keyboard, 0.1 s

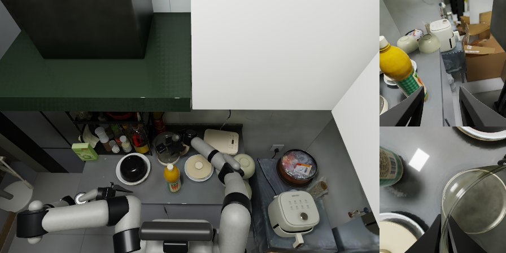R -120 1149 602, -29 94 -17, -54 -1 84, 7. L -282 1010 318, 96 29 -1, -7 20 -98, 39. Camera 1290, -1 83 56, 100 2 0

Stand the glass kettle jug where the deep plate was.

R> f2 x7 L> z2
